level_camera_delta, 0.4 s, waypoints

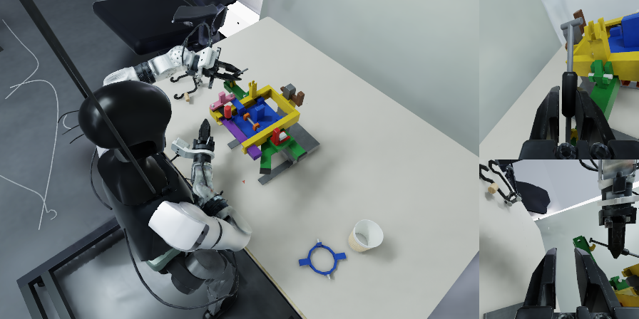R -99 694 549, 1 -16 99, 28 -95 -15, 16. L -2 586 637, 97 16 -20, -26 47 -84, 12. Camera 824, 0 85 52, 100 0 0

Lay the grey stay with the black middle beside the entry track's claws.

R500500500500500500501 L502502498501500500488
